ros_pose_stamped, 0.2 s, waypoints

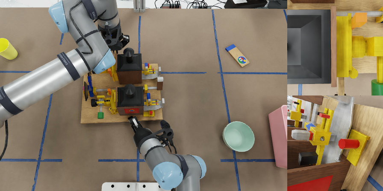R 361 27 43, 69 39 -61, -53 -29 -79, 0. L 645 95 116, -1 0 -100, -4 100 0, 9. Camera 187 -18 796, 35 -1 -94, 0 -100 1
right_pose: {position: {x: 0.3606, y: 0.0266, z: 0.0426}, orientation: {x: -0.773, y: 0.453, z: -0.221, w: 0.384}}
right_gripper: {position: 0.0005}
left_pose: {position: {x: 0.6447, y: 0.0955, z: 0.1165}, orientation: {x: 0.021, y: -1.000, z: -0.001, w: 0.003}}
left_gripper: {position: 0.0086}

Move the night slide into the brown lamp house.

right_pose: {position: {x: 0.3585, y: 0.0247, z: 0.0377}, orientation: {x: -0.776, y: 0.452, z: -0.220, w: 0.380}}
right_gripper: {position: 0.0010}
left_pose: {position: {x: 0.6468, y: 0.0952, z: 0.1187}, orientation: {x: 0.023, y: -1.000, z: 0.000, w: -0.001}}
left_gripper: {position: 0.0001}
